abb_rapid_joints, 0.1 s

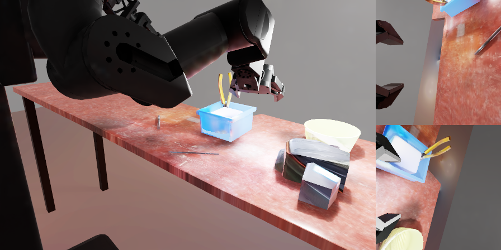R joints 22 -17 -3 -133 -1 51 27, 388 -216 137, 70 36 -62, 46 -89 0, 90. L joints -61 73 -99 -148 -81 12 -78, 335 187 232, 67 5 -74, -18 98 -11, 71. Camera -224 -650 337, 60 71 -37, 76 -65 0
T_ROB_R: MoveAbsJ [21.7,-16.9,-3.3,-132.5,-0.6,51.1,27.3], vmax, fine, tool0;
T_ROB_R: g_MoveTo 89.8;
T_ROB_L: MoveAbsJ [-61.0,72.5,-99.2,-148.3,-80.9,12.3,-78.1], vmax, fine, tool0;
T_ROB_L: g_MoveTo 71.2;

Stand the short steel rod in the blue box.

T_ROB_R: MoveAbsJ [24.0,-19.6,0.3,-134.7,-2.5,50.6,24.1], vmax, fine, tool0;
T_ROB_R: g_MoveTo 83.5;
T_ROB_L: g_MoveTo 71.7;
